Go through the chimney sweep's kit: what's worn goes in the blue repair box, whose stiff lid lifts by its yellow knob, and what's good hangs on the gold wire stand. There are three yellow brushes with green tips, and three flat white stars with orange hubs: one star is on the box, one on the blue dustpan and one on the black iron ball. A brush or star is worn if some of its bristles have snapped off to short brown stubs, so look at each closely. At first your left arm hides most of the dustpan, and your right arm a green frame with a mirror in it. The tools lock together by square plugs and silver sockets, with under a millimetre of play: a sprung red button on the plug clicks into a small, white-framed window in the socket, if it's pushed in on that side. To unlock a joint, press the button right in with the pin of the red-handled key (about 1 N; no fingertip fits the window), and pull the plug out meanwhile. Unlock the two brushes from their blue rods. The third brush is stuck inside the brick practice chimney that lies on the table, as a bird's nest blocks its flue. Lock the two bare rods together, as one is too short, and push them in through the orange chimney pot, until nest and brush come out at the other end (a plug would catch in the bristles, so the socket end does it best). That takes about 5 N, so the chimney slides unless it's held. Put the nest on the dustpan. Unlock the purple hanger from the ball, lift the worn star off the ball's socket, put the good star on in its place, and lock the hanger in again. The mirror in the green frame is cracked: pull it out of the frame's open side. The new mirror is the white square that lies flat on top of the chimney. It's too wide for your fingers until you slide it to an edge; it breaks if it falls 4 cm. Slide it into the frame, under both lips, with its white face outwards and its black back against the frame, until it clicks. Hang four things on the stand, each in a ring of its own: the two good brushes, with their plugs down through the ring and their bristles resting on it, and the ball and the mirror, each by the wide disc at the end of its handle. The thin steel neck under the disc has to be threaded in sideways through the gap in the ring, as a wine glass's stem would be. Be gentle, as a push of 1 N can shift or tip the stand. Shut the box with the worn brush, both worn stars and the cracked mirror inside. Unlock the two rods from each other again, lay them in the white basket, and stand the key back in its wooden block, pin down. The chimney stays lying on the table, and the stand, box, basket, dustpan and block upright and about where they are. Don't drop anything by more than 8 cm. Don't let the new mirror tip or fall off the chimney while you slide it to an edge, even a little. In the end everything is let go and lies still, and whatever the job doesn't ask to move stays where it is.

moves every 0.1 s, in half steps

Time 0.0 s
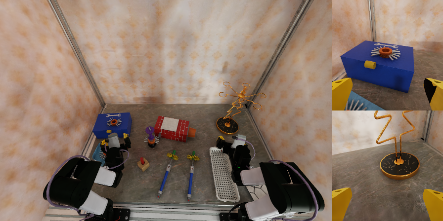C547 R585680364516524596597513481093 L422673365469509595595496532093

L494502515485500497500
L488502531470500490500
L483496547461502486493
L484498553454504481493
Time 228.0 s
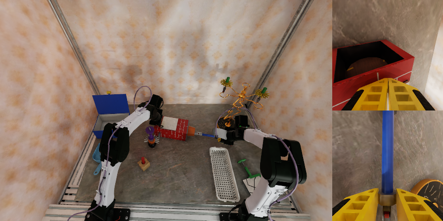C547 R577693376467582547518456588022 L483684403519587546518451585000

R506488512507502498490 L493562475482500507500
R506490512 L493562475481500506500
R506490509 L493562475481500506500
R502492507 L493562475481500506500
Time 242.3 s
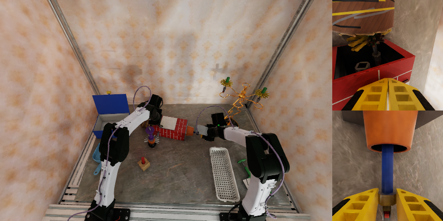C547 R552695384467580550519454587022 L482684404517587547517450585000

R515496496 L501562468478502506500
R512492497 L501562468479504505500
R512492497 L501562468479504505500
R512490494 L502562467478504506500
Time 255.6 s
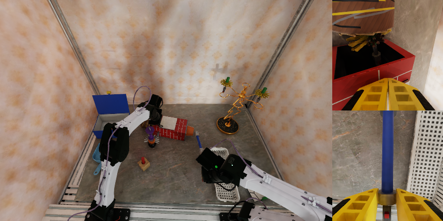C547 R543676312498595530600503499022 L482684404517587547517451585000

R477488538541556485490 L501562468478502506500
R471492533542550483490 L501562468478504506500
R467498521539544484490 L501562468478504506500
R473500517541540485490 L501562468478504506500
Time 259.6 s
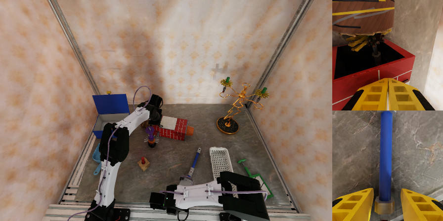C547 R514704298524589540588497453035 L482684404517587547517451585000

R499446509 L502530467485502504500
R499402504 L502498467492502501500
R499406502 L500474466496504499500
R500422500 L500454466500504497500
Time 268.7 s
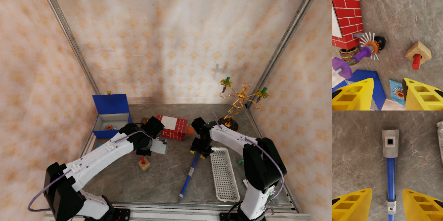C547 R538692346488599500587511452040 L471663343498592539480538410038

L470524466505552534500
L470524466504552535500
L470526466504552535500
L470528466504552535500
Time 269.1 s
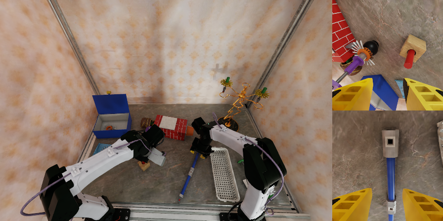C547 R538692346488599500587511452040 L470668338495592539454533417039

L470526466504552535500
L470514476506538526500
L471514486502526521500
L468514494500514520505
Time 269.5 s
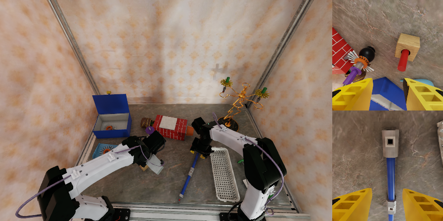C547 R538692346488599500587511452040 L470672335493591540437527427040

L468520494499508519505
L464524491496506519500
L464528491495504521500
L464530491492504521500
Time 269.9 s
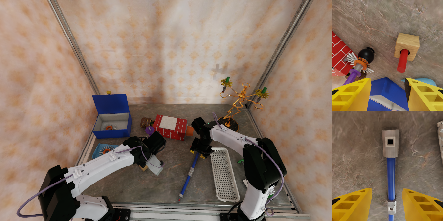C547 R538692346488599500587511452040 L469673335492592539435525428044

L464532491492504521500
L464530491493504520500
L464524491494502518500
L464518491495502516500
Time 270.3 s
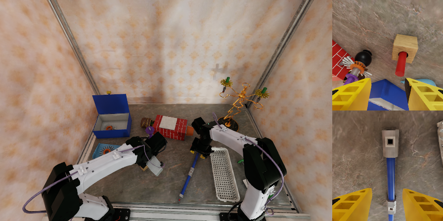C547 R538692346488599500587511452040 L469676335490592538433521429044

L464514491497502515500
L464512491497502515500
L465512490497502515500
L465512490497500515500
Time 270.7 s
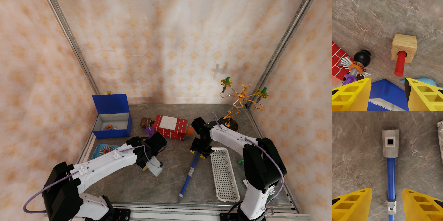C547 R538692346488599500587511452040 L468677335488592537432520429044

L470508490498500513500
L480502493500500507500
L486500495
L490498493
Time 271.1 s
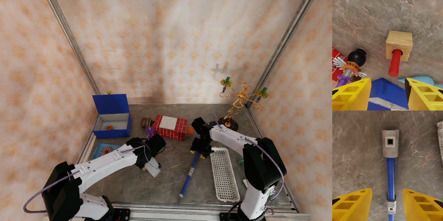C547 R538692346488599500587511452040 L466678335485592537432517429044

L494496495
L496494495
L498494496
L498496496
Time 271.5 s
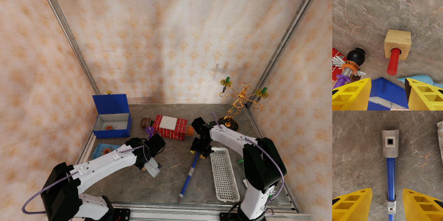C547 R538692346488599500587511452040 L465678335484592537432517429044

hold
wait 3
L496520505494498505500
L491536509490494510500
L489548512485494514500
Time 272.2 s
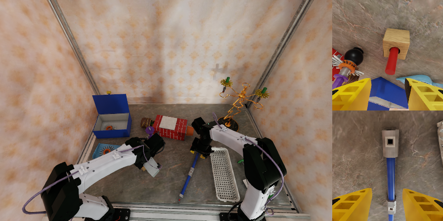C547 R538692346488599500587511452040 L464679335482592535432515428044

L492552511485494514500
L495544511486494512500
L497536510490496510500
L499530512491496509500
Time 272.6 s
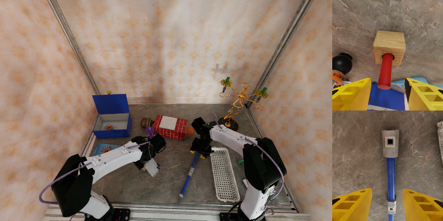C547 R538692346488599500587511452040 L462685336475593528434505425044

L501526513492496507500
L502524514494496505500
L502524514494496505500
L504522515495498504500
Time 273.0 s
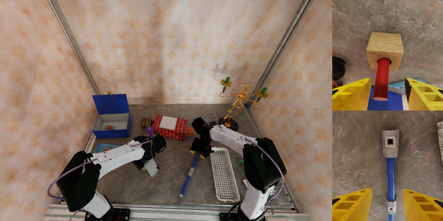C547 R538692346488599500587511452040 L460688336471593524435500424044

L507516515
L509510514
L512508514
L512508514
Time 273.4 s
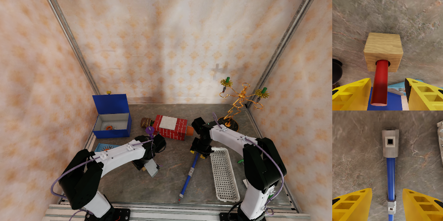C547 R538692346488599500587511452040 L460689336470593523435498424044

L512504514
L512500511
L509498509
L505500504
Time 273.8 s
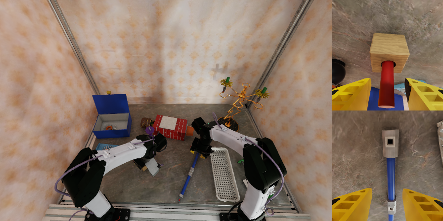C547 R538692346488599500587511452040 L461690338470593524435499424044

hold
hold
hold
L501500498500500500460
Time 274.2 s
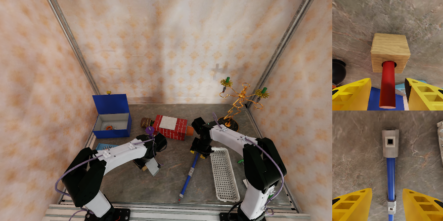C547 R538692346488599500587511452040 L461690338471593524435499424034

L501500498500500500460
L501500498500500500477
L501500498500500500485
L501500498500500500485
L501500498500500500485
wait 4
R496530495491496496500 L495472494
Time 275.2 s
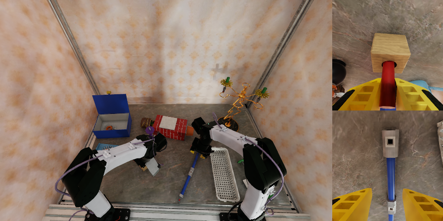C547 R538692346488599500587511452040 L461690338471593524435499424016

R493558490481492491500 L492442487
R493558490481492491500 L491440486
R495552486483492493500 L489420482
R493536490488492496500 L485410479
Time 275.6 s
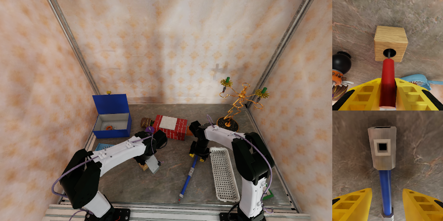C547 R538701345492599490588502452040 L462682339471593525435500424016

R492526494492494497500 L485416479
R495518494494494498500 L514440471499510504490
R495506494 L538464461501522508490
R495500496 L537478463501522508490
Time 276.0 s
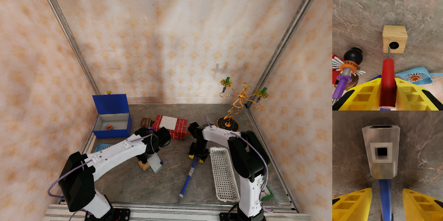C547 R538704344494599487588499453040 L468674336475593528429502430016

R495500496 L543488472504522508490
R495500496 L548496478507522510490
R495500496 L549500484507522510490
R495500496 L561502480509526511490
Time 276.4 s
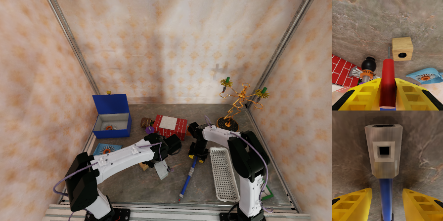C547 R537704344494599487589500454040 L478674332477591533420501440016

R497500498 L564502487510528510490
L563500492512526507490
L569500491512530507490
L574500494514532505490
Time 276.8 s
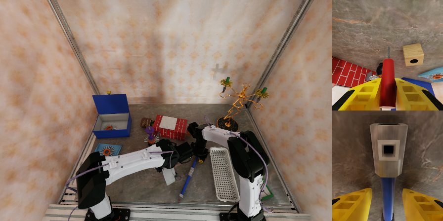C547 R537704344494599487589500455040 L489675329480590539412501453016

R501500496 L572498496514530505490
L575500495514532505490
L578500495515534506490
L572500496514532505490
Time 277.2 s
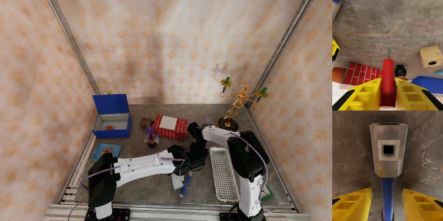C547 R537704344494599487589500455040 L502676326485588546405501468016

L576500494514534505490
L579500493514536505490
L575500495514534505490
L572506496514530505490
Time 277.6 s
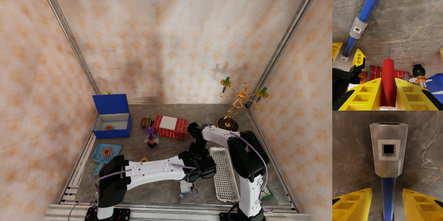C547 R537704344494599487589500455040 L514677324492586551401501484016

L562508500512524504490
L558508502512518504490
L542506503509514504490
L535506506508510503490
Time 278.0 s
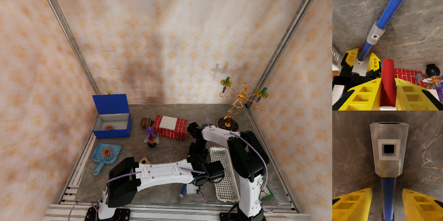C547 R537704344494599487589500455040 L522679323495585553400500492016

L526508504508506503490
L525508506506504502490
L522510504506504502490
L520508503506502502490
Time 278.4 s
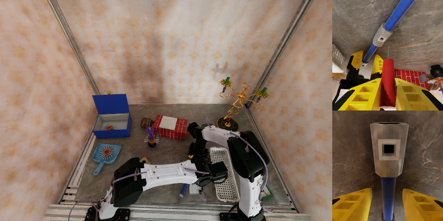C547 R537704344494599487589500455040 L525681323496584553400499493016

L520508503506502502490
L520508503507502500490
L515508503506502502490
L508504503506502502490
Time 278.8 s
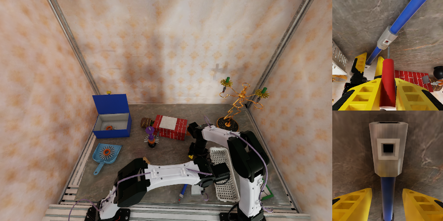C547 R537704344494599487589500455040 L528682323496584553400499494016

L506500505507500500490
L505498504507500500490
L505498504507500500490
L505498504507500500490
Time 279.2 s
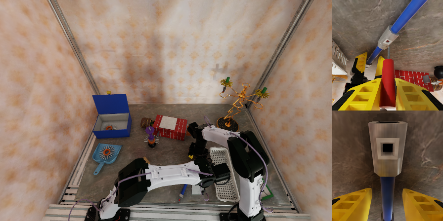C547 R537704344494599487589500455040 L528682323496584554400499494016

L503500502
hold
hold
R500500500500500500466
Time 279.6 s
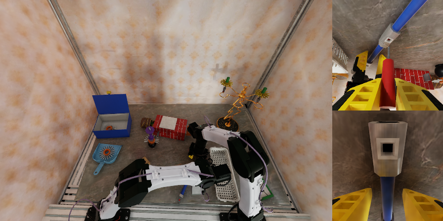C547 R537704344494599487589500455031 L529682324496583556400499494016

R500500500500500500466
R500500500500500500485
R500500500500500500494
R500500500500500500494
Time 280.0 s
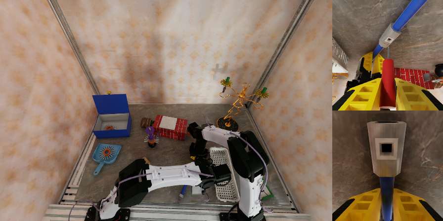C547 R537704344494599487589499455014 L529682324496582557400499494015

R500500500500500500494
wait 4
L500506497
L499512494
L498518493
L496518495
L492516497
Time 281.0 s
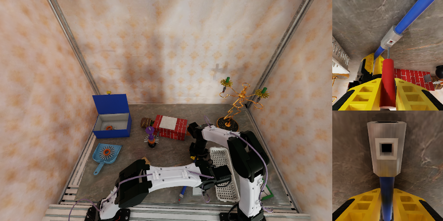C547 R537704344494599487589499455014 L529683323497582557400500494015

L494512498
L493510500
L491510499
L491510499
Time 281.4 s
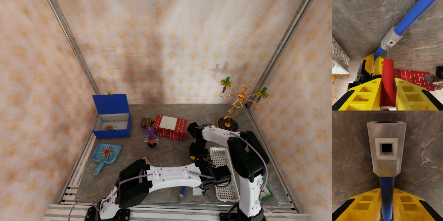C547 R537704344494599487589499455014 L529683323497582557400500494015

L493508500
L496504499
hold
hold
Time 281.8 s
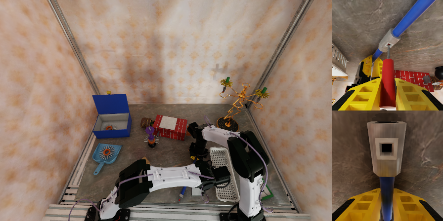C547 R537704344494599487589499455014 L529684323496582556400499494015

L500504500499500502490
L500508500
L498512499498500503490
L497514500
L497516500496500505490
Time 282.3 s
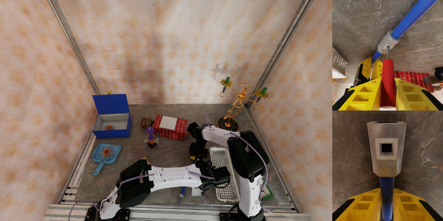C547 R537704344494599487589499455014 L528685323495583556400498494015

L497518500498500506490
L497518500498500506490
L496520499495500506490
L495518496495500506490
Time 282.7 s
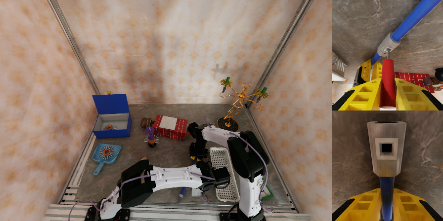C547 R537704344494599487589500455014 L528687323494582557400497494015

L494522498495500506490
L495524496494502508490
L500500500500500500490
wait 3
R504500505
R507500510
R506500512
R507500515
R509498521
R509498521
